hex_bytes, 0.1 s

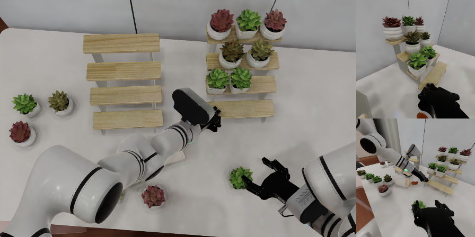R 208 740 127, -47 65 60, 77 -2 63, 63. L 119 795 304, 53 64 55, 72 0 -70, 7. Camera 850, 2 94 34, 100 -2 0

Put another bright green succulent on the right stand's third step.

78A7B87C380D8087D0004805800805800800800E42
